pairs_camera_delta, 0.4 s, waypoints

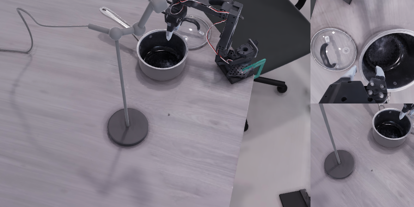R 58 -226 1179, -3 50 86, -54 72 -44, 38. Camera 990, 0 -51 -86

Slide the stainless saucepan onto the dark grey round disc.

position x=-2 y=+14 z=+18 rotation rx=-0.2 ry=-0.2 rz=-0.9 grip=-7
